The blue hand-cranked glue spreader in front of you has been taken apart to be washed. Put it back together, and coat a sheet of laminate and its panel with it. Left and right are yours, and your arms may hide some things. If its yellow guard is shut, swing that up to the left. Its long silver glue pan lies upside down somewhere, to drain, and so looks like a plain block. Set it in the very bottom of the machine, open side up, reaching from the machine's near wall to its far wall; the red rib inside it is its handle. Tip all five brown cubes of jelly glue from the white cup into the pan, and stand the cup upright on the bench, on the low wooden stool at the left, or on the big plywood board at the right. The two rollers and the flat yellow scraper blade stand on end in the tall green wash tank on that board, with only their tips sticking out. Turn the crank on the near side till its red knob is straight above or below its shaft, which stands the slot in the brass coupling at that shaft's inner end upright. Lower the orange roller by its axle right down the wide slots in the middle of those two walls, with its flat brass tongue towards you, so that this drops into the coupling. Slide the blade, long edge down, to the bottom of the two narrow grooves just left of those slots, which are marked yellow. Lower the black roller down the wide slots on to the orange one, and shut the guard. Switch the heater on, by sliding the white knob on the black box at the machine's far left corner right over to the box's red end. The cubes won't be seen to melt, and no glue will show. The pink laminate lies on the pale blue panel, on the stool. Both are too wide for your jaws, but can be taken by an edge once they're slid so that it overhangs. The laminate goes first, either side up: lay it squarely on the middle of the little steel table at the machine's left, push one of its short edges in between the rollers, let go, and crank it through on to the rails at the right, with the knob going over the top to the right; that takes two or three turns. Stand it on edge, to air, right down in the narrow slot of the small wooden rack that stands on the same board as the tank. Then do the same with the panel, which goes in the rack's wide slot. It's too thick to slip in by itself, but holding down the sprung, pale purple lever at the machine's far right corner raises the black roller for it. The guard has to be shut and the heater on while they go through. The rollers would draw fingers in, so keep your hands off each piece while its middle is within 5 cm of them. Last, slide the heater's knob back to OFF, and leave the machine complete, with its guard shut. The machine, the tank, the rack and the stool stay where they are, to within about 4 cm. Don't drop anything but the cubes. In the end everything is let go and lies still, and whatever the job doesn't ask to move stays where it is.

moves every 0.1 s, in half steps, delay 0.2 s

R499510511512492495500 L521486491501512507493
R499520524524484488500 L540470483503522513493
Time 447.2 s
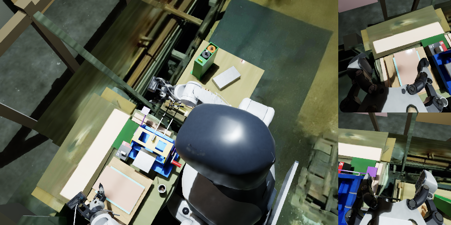C572 R479779371424557531535496594121e594773327 L408777244446561557572500569120e514767184

R503536542542474479500 L562450465501534517484
R500542554555466476500 L579434458501544517487
R505548560555458473500 L577428458495542509481
R511548561550454472500 L570430466487540500487e479418380
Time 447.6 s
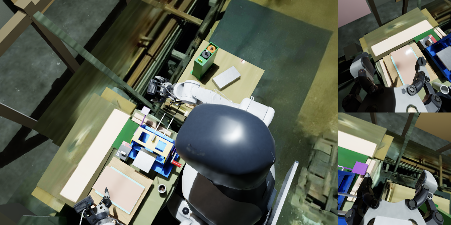C572 R478784378425557534516466593121e598769336 L421767240456554572587506548104e517761173

R524544563547452472500 L563432482475544495482e436384369
R532544561543450470500 L559440493464546491488
R552540553533444468500 L549450512460542492484
R565538548526440466500 L542458525461538493489e387342445
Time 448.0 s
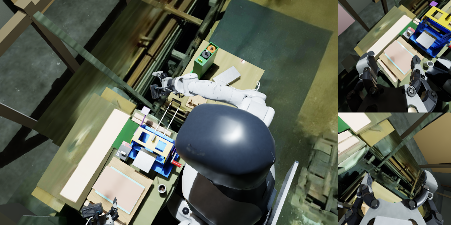C572 R482793389426561526475438575121e605757352 L435753237483565574598506518083e508742153

R591538539518444462500 L543470537465534492483e394332468
R612542527511448457500 L547482542464530491488
R626542515503456456500e525362562 L553496555468524490480
R634542509499462457500e513358554 L555504564475518492486
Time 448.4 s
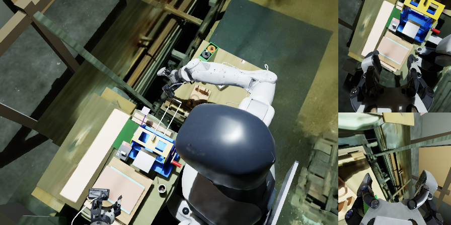C572 R498801395436577505433442547121e611737367 L445746244504582558600501492063e488710146

R639546499496470457500 L561520574479518494482
R640548494493476457500 L563532586483518496489
R639544487486488457500 L563544593485520497493
R643542488486498457500e456402518 L563548599487522500500
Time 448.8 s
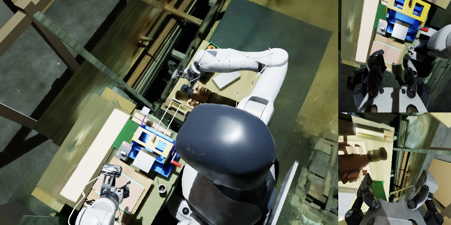C572 R524808395460591489412465531121e612711376 L456748261514588546598495481042e473678160

R643532491487508462500 L560552601490522503500
R637522494487512469500 L560554601491522505500
R633512505488516473500 L560556601494520505500
R631508511490522475500 L558556602495520507500
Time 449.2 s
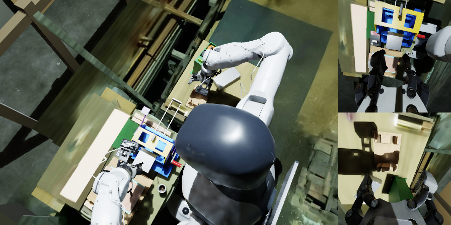C572 R552815392484597479407492537121e605693379 L468757281518591537594495467041e462663188

R624510538499532483500 L552552589497518505500
R618514558507540489500 L546544578499516506500
R609524579511546494500 L531532557499510506500
R599532589513550497500 L523522541500508503500
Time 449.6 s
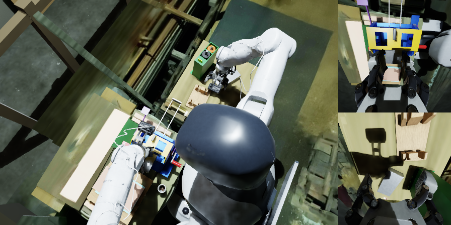C572 R576817398491597479417504556121e604688379 L478768299518593533590498456041e458663212

R580540582514544499500 L511510520
R566542570514538499500 L504502507
R542534548510526500500
R532526533507518499500
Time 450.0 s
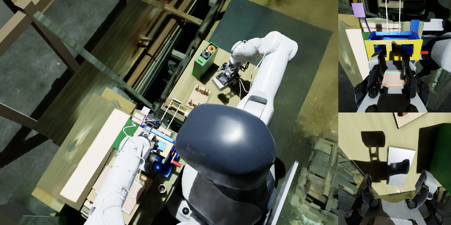C572 R592824414487599492439498579121e607693378 L481770304518593532588499453040e457665220

R514512517503510500500
R505504506
hold
hold
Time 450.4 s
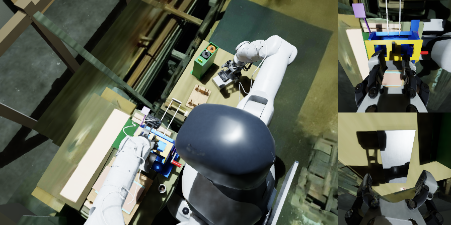C572 R596827419487599496446496584121e609699378 L481770304518593532588499453040e457666221

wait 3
R499518498 L502514506
R496534498 L505526512
R494544499 L507534512
R493546501 L506536513
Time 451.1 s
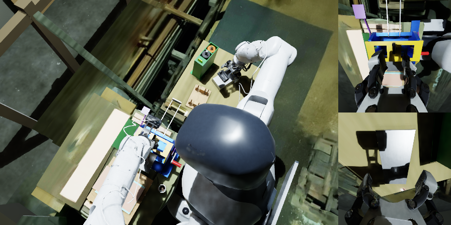C572 R595831418487599496445496584121e611702378 L482772306518593532588500452040e457667222

R490542503 L506534511
R490536503 L505532509
R492520506501500502460 L501520504498498501460
R495506504501500502460 L499508498498498501460
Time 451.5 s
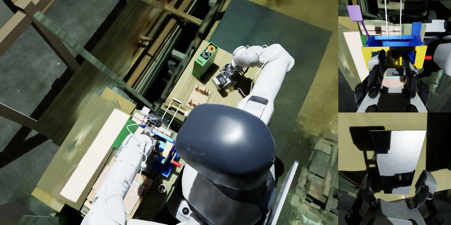C572 R595839418487599496445497584121e613711376 L483779309518593532588500452040e457670227

R495498504501500502460 L497502497500498500472
R498498501500500500460 L499502496499498498490
R498498501500500500460 L499502496497498500490
R498498501500500500460 L499502496498500501490
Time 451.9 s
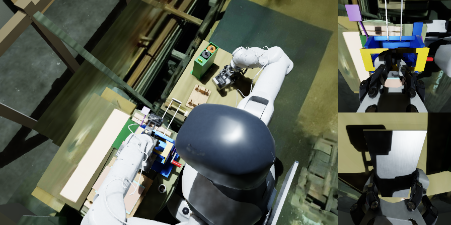C572 R594840418487599496446496584093e614714375 L483779309517593533588500453011e457671228

hold
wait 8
R500478500 L497490490508498494490
R500454500 L492480481518498488490
R488426492497502500490 L485468469530500483490
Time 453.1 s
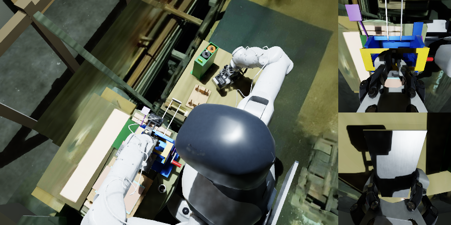C572 R594839418486599496446496584093e613710376 L483779309518592535588500453011e456672223

R475410476492504499490 L481462458538500480490
R449410459488508502490 L475466451539498475490
R433416447487512503490 L475472448541498474490
R413440432486516511490 L473482445542498476490
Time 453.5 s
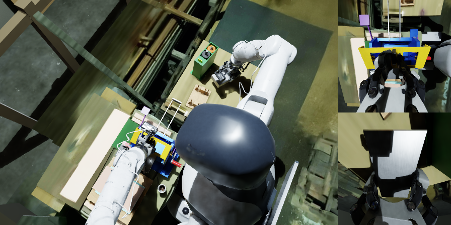C572 R588822415485599492450499587093e608694378 L479771302530577556588500452011e453676204

R405462428488520517490 L471488443541498477490
R398478423485524520490 L471500443539498475490
R391480427485524520490 L471508443541498474490
R384476435482524520490 L475516451536498478490
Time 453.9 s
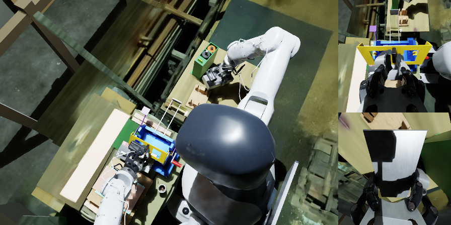C572 R569813400473595485464504593093e604684377 L473768291541550576588501452011e453686183

R380470438480524519490 L480522457530498480490
R377462445477522519490 L485522469521500485490e491522518
R378456450477518519490 L490520475515500490490e487508529
R381444456476514517490 L494514487507500496520
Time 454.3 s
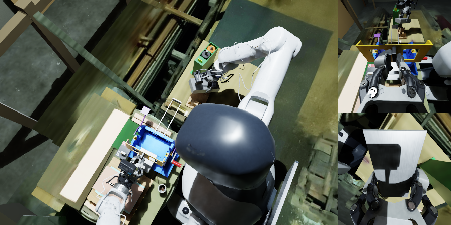C572 R546807388459589479481514597093e606684377 L469770283545524586588500453010e454695178

R384436456476512517490e517534502 L498510491500500500520
R389426456476506517490e517534502 L491498479497500500517
R394418453474502519490 L479488465e505474493
R401412449473500517490 L459474443504494502500e516470472
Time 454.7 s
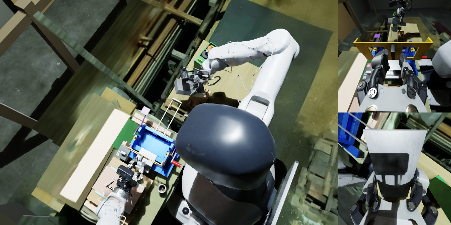C572 R524795379448579468487530595093e608689378 L469772279546522586588499453028e454695179

R411412441473500517490 L446466428507492505500
R416412432471500518490 L455442480516494507500
R422412427470502517490 L473422540525500511500
R427416418463502518490 L492408579529506513500
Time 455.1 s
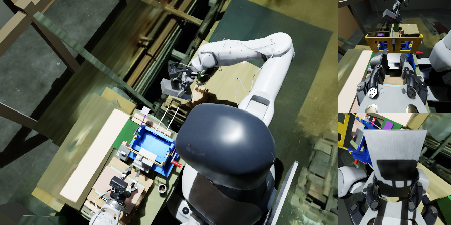C572 R506778368440565454484546587093e610700377 L461765270543518588590504456029e456691175

R431420409458504519490e518660478 L500412591527508514500
R430416405452506521490e495636475 L508414597528508516500
R431414404456502518490 L509416599528508516500
R433416402456498516490 L510428585524506514500
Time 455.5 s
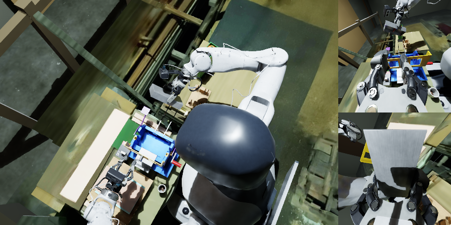C572 R493763351432544441481567571093e610722375 L461748287546506589586521454029e454688180

R436414403456494513490 L508436573521504513500
R437414404456492510490 L505454553515502509500
R437414404458490509490 L503468539511502507500
R443422415464488506490 L500484518505500503500
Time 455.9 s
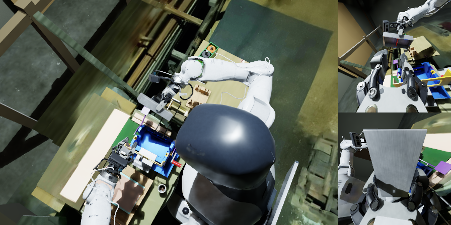C572 R480747332432519430475585547093e601740371 L463736301549497587582535455029e451687188

R452432428470490504490 L498492507
R465452451478492502490 L497496503e500490510
R475464463486494501490e458530480 L497496503e499488511
R486482483493498501490e477520485
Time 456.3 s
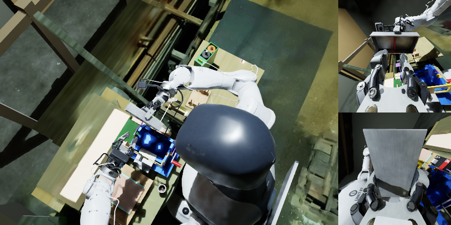C572 R471735318437501423470592526093e589750367 L463734303549496587582537456029e451686191

R495488494 L497496500
R498496501 L496496501
L497496503
L497496503
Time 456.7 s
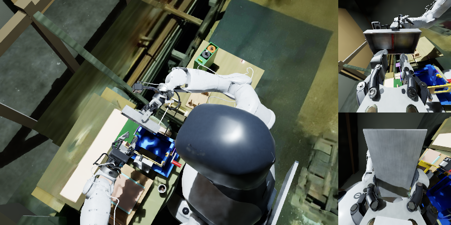C572 R469732316437499422470593523093e585753365 L463734303549496587581537455029e451685192

L498496501
L498498501
L497498503
L496498501
L496496501
L497496500
L497496500
L498496501
L498496501
L497498503
L497498503
L496496501
L496496501
L496496501
L496496501
L496496501
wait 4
L508498516
L518498532
L528498544
L532498551
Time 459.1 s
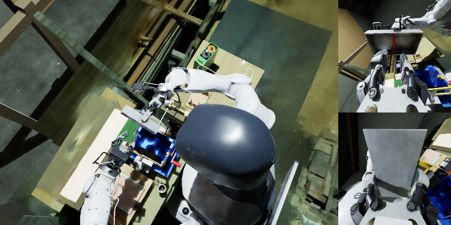C572 R469732316437499422470593523093e585753365 L464733306549496587582537456029e450685194

L531496550497502500500
L530498546
L525498539
L522498536
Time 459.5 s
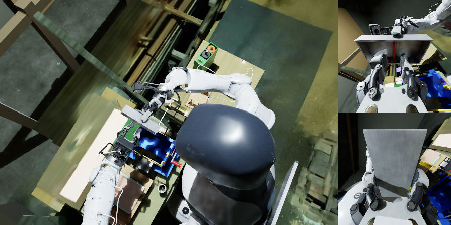C572 R469732316437499422470593523093e585753365 L469733316549497587582536455029e449685200

L512500521500500500470
L505502506500500500470
L500504500498500501482e501492507
L500502500498500501494e501492507
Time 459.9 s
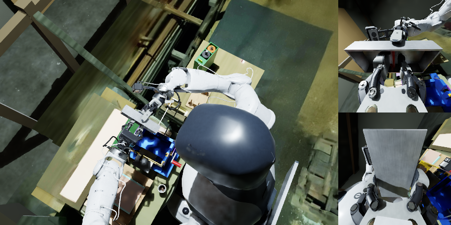C572 R469733316437499422470593523093e585753365 L472732321549496587582536455006e449685204

L500504500498500501494
L500504500500500500494
L500504500
hold
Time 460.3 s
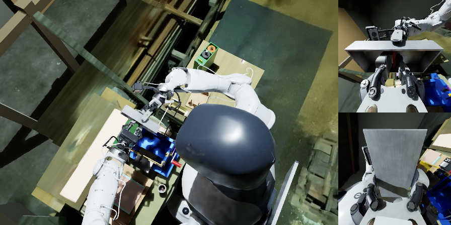C572 R469732316437499422470592523093e585753365 L472732321549496587582536455006e449684205

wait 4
R502500499500500500527
R502500499500500500527
R500500500500500500524
R500502500500500500507 L501494502
L501494502
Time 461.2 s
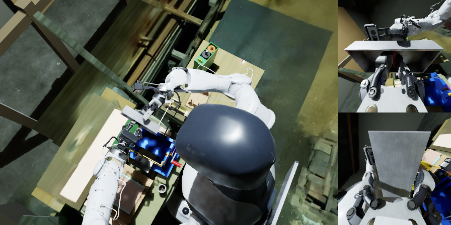C572 R469732316437498422469592523119e585753365 L472733321549497587582536455006e449685205

L501496502
L501496502
L501496502
L500496500
R518504522 L492496484
R534504542 L482498468
R545516564512502505500 L484520474484494506494
R548526572525504511500 L491540489469488510494
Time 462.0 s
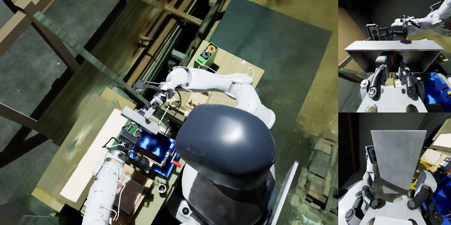C572 R472732319438498422469592522119e589751366 L470733318549497587582537455006e450683204

R535540562547508523488 L507554505453484512494
R523546543566508533488 L514564514443482516494
R517546530570506535484e537486498 L526564512440484518494
R516546529569506537490e540496488 L525562508438484520494
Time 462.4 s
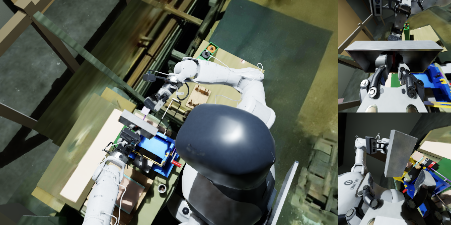C572 R479739331433511426456574551109e599746368 L469745318537530588584529455006e452676203

R517546527570508538485 L524560498437486521494
R520546525570508538490 L526554491437488521494e534446570
R524544517569506537486 L527548483436490519494e539452576
R527542511566506536490 L529542479436492519494
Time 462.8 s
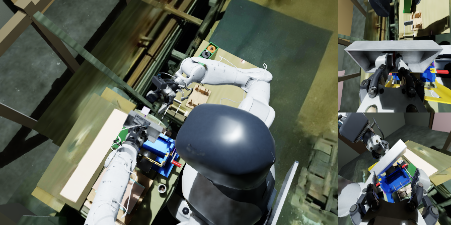C572 R482748338424527441445522581092e607746364 L473760318520572567587519454006e458663215

R535540502559488537486 L526534471434494521494
R543540499552470535491 L525530467433494519494
R544538500548458533487e516488500 L525530467437496515494
R547534495547450532491e520434553 L523534468442498514494
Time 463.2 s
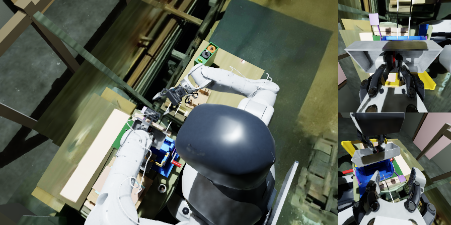C572 R489757338421530446438469572076e614749356 L478769310506597524589506454006e468657233

R564544481557438531487e522398580 L513548481468500508494
R578550472562428534492e517380584 L506558498491502502494e489544530
R593554465568422535488e508374579 L496554495e477542513
R599558463568420532492e502386563 L502546496
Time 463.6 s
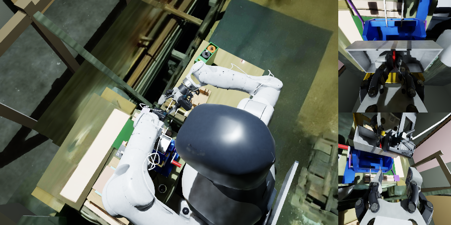C572 R496761337431531435433438541061e616741361 L481778306499600500588501453006e474661248

R581550470555436522489e496420539 L500524497
R556534480539454519493 L500508497
R537518485526470515494 L497502500
R525512490519480510500
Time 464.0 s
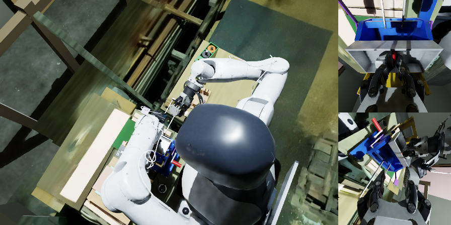C572 R512771332456549425443420481048e617725370 L481783306500600499589500454006e472666250

R511506494509490505500
R505500496 Le493504495
Le493504495
hold
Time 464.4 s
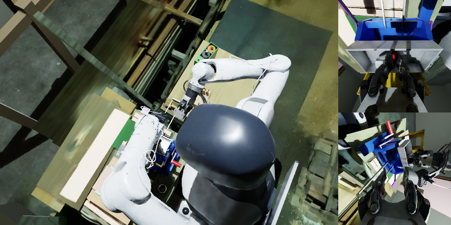C572 R515772331460553425449419471046e618723371 L481784306500600499588500453006e472666250

hold
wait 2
R501508476503494503500 L500506500503500503494
R503516453507488505500 L498514501504500505494
R510528417512478505500 L502518499
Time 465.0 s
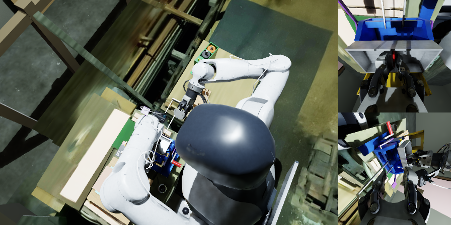C572 R515773329460553425450419469046e617723371 L481784306499600500589501454006e471666249

R513534396514474507500 L500518497501500502494
R511534385515472509500 L503512497
R507532383513472510500 L506508495
R501536385510474510500 L505510496
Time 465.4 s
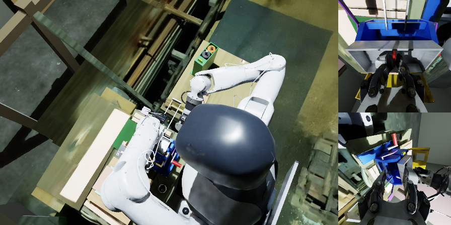C572 R518781311471560426459422453046e612729371 L481786306497600502589503454006e471668250

R498544390508478506500 L502512496497500497494e486520499
R490548410501488504500 L500512497e483522496
R486552429e460540489 L501508502498500494494
R488546453e466516502 L503504500
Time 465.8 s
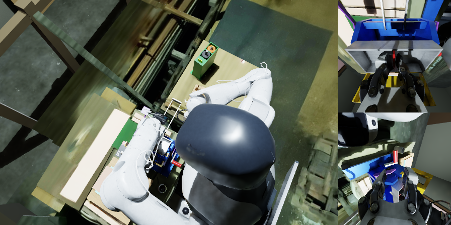C572 R518790290479564426470423443046e605744366 L481788306498600500589502454006e470669250

R493532469 L500502500
R496514485
R497506497
hold
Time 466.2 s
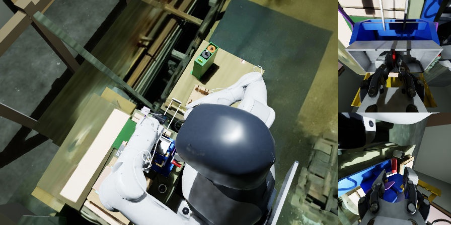C572 R516797283479563425470423444046e601749365 L481789306500600500589500454006e469671250

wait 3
R495510488 L500520500
R492522475 L500540500
R492528468 L500558497
R492530468e467508504 L499566498
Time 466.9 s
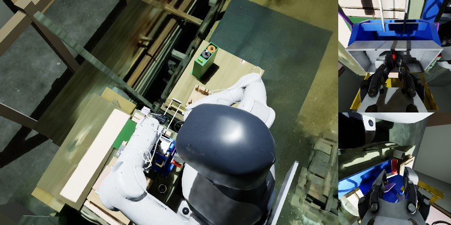C572 R515799281478563425471423443046e599751364 L481793306500600500588500453006e468674251

R493528469e465500511 L500570497e487560513
R495526475 L502568499e488562510
R496514485502500499466 L503562497
R498504494500500500466 L502556499
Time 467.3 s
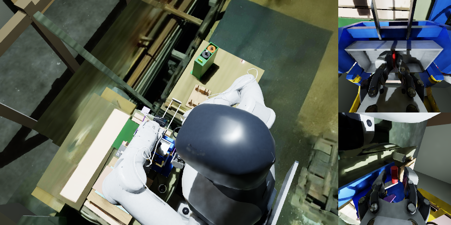C572 R513805275479563425470423443046e594753364 L481806306500600500588500453006e468683254

R501496502500500500478e483480524 L500544500
R503490503500500500491e481474531 L500532500
R504480507501498502491 L500516500
R506478511500500500491 L500506500
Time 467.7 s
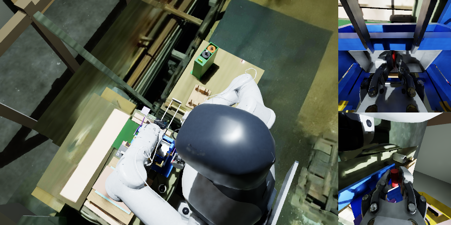C572 R513805275478563426470423443021e592752365 L481815306500600500589500454006e467690256

R507478515 L500502500500500500516
R508478516e503470523 L500500500500500500516
R510482518e503468523 L500472500500500500513
R511484520 L500446500
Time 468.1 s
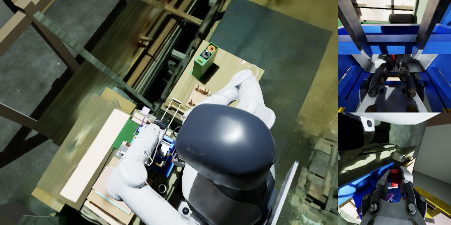C572 R515801277478563426469423444021e593748368 L481815306500600500589500454018e467690256

R512488521 L500402503
R512490524 L501374502
R510494518 L485362504512502505500
R507498515 L474366500523504509500
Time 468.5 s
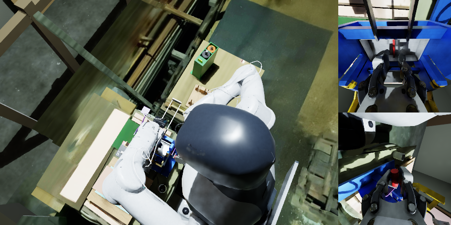C572 R517799281479563426470423443021e594743372 L481798305500600499589499454020e466679250

R504498507 L454372491535506515509e479412386
R503498503 L443376487545506517509e478424363
R501498502500500500519e495490507 L440384471544504513512
R500498500500500500519e494490508 L436390460540506511508
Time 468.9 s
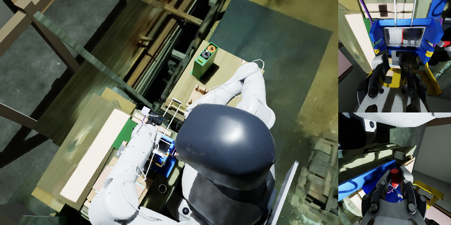C572 R518799283479563426470423443021e596740373 L472773305491597523586519453028e464662230

R505484519501500502515 L428424438535504508511
R512470537 L428454422531504500508
R518466576498508491500 L442502400525504492511e496550335
R522468606494518484500 L447532391521502488507
